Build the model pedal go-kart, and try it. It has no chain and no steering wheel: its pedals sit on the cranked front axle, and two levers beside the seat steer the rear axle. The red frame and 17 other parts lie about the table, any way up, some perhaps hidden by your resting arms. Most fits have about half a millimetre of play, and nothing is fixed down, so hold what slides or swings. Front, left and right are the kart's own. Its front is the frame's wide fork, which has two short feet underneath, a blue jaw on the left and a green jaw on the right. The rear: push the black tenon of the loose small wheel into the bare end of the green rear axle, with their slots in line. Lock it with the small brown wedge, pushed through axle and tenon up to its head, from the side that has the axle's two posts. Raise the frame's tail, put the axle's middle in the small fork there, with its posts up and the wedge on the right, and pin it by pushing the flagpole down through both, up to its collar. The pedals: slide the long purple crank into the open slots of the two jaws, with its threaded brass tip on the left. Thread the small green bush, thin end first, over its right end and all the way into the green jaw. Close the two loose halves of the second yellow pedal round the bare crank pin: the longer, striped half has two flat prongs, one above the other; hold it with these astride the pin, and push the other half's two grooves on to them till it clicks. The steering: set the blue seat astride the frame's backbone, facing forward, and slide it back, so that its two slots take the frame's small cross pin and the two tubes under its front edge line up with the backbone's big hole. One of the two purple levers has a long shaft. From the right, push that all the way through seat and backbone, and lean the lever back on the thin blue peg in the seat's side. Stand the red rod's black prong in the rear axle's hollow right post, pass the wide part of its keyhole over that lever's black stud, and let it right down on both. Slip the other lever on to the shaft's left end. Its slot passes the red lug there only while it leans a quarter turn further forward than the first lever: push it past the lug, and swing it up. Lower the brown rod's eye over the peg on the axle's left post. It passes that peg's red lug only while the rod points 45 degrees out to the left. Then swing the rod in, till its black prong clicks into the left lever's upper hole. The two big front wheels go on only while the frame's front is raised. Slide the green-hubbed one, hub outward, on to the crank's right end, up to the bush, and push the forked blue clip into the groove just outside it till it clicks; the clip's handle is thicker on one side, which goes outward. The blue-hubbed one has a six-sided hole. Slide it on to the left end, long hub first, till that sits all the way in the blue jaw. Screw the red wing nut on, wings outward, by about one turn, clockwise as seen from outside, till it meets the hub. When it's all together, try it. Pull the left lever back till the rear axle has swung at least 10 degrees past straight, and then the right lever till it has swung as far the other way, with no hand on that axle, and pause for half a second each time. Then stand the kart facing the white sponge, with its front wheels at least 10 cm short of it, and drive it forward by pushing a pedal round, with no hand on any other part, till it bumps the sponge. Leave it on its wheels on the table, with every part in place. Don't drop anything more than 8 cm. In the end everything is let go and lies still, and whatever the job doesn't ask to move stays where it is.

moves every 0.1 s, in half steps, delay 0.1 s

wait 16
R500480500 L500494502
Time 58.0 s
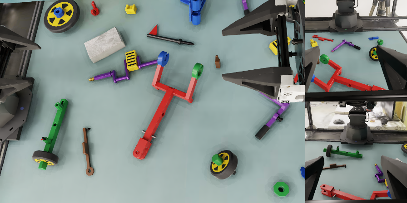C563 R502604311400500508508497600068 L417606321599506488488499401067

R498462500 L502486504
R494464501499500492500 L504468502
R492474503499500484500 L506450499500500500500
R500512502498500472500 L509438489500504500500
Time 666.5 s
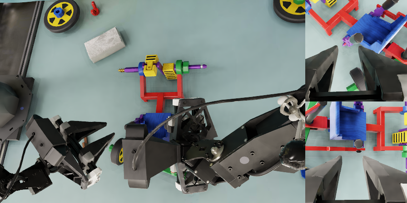C563 R474639290453579538508461592024 L437644295561556556561511422024

R484494495474504502500 L442536481501516494511
R480492498472504504500 L436544475501520494507
R478494498474504504500 L430546474501524494512
R474496500478502506500 L426546480501526494511
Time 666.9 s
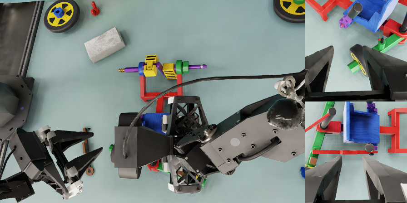C563 R472638288452583527509473596024 L429649292567554551556508418036

R474496500480502506500 L427544486501524494506
R478508504486502503500 L423546495502526496500
R481518510492504503500 L422544501502528496500
R481526512 L424542507502528498500
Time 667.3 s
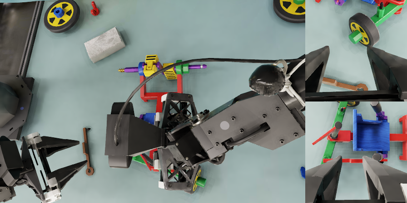C563 R468637287449584519509484598024 L416655290576551540545504411044

R489524511 L429540512502528498500
R495518510 L437536519500526500500
R497514510 L448532521502522500500
R499512510 L458526520502516500500
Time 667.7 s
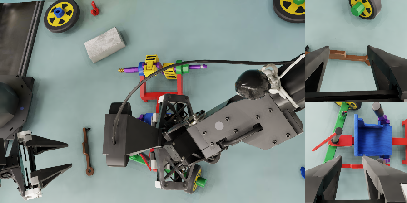C563 R467639287448584518509485598024 L405661290582550527531500405044

R499512510 L470526523504514500500
R499512510 L480526526504512502500
R499512510 L486526525506512501500
R499512510 L488524523506510501500
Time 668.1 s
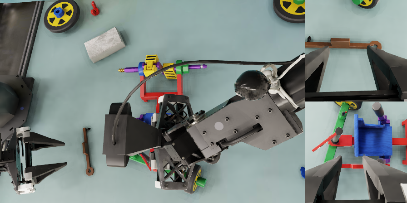C563 R466639287448584518509485598024 L402663292585550519524497403044

R499512510 L494524521508506503500
R499510510 L500522520508504503500
R501508506 L504522522508502503500
R500504504 L504520524508500503500
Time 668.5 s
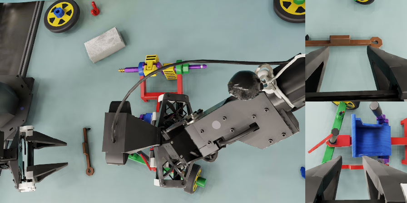C563 R466640288449584519510485598024 L402665292585550515519497402044

L500516522508498503500
R502504502 L496514520508498501500
R502504502 L494514519508500501500
R502504502 L494512519508500501500
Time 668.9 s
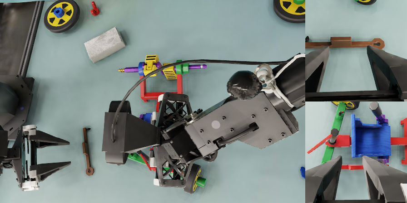C563 R466640288449584519510485598024 L403666293585550516520497402044

R502504502 L494512519506500501500
L493510517506500501500
R502504502 L494512519508500503500
R502504502 L494512519508500503500
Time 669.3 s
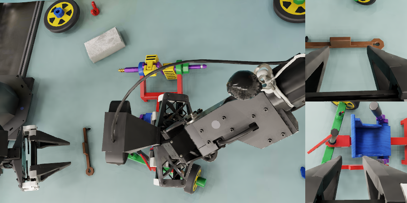C563 R466640288449584519510485598024 L403666293585550515520497402044

R502504500 L494510519508498503500
L494510519508498503500
L494510519506500501500
L496510518506500501500
L496510518506500501500
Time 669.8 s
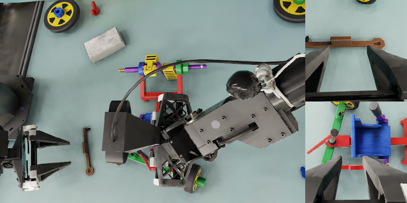C563 R466640289449584519511485598024 L403666293585550515519497402044

L494510519506498501500
L493510517506498501500
L495510514506498503500
L495510516508498503500
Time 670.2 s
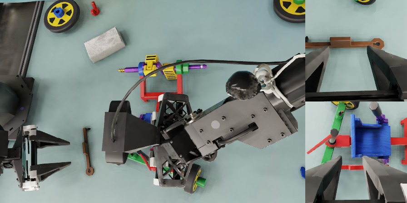C563 R466640289449584519511485598024 L403666293585550515519497402044

L495508514506498501500
L495508514
L495508512
L495508512506500501500
L495508512506500501500
L495508512
L495508512
L495508512
L495508512
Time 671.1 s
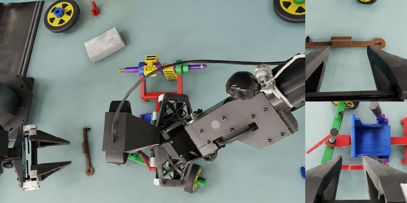C563 R466640289449584519511485598024 L403667293585550516520498402044

L495506510
L497504508
L499504508
L497504506
L497502506
L497502506
L499502506
L499502506
L498502504
L498502504
L498502504
L498502504
L498502504
L498502504
L498502504
L498502504
L498502502
R496510502 L505508508502498498500
R492520505 L513514509
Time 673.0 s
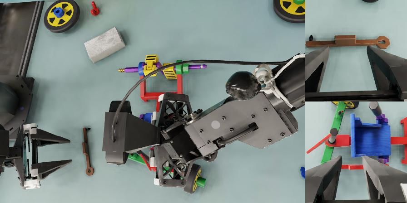C563 R466640289449584519511485598024 L403668294585550517520500402044

R491528507502500498500 L517516509502498496500
R489530511 L521518510
R487528511 L523516506
R487524509 L522512504
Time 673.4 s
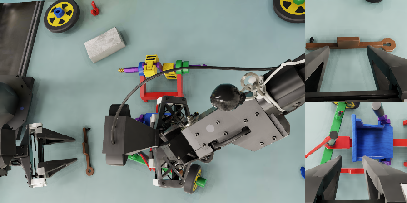C563 R465644289450584519510484598024 L405670296586549518520501402044

R491516507 L516508499
R492514505 L514508497
R492514505 L516508497
R491514507 L518508498
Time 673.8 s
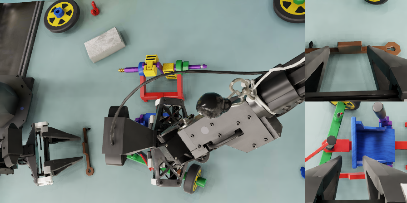C563 R463647290450584519510484598024 L408672297586548518520502402044

R493510507 L512506499
R492508505 L510504497
R493506507 L510504497
R495506506 L510504497
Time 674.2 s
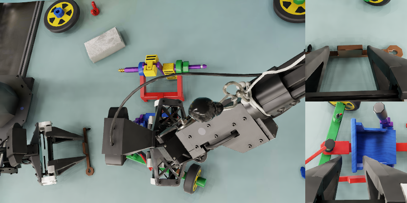C563 R462649290450585519510484598024 L409673297586548518520502402044

R492506505 L512504499
R494504504 L508502497
R496502504 L506502496
R496500504 L504500496
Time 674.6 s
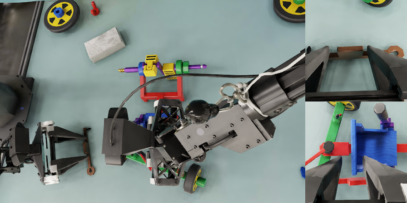C563 R462650290450585519510484598024 L410673297586548519520502402044

R496500504 L504500496
R496500502 L504500496
R496500502 L504500496
R496498502 L504500496
R496498502 L504500496
L504500496
L504500496
hold
L504500496
L504500496
L504500496
R498498498500500502476 L502500498498498498472
